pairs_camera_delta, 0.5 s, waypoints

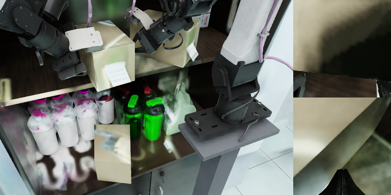R -43 -145 704, -75 34 57, 34 -55 76, 0. L -187 -108 647, 23 16 96, 31 92 -23, 85. Camera 830, 3 -79 -61

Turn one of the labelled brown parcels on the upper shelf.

R: position x=-16 y=-10 z=+8 rotation rx=+1.8 ry=-2.5 rz=-2.6 | L: position x=+13 y=-17 z=+8 rotation rx=+1.3 ry=-0.3 rz=-2.9 grip=-1
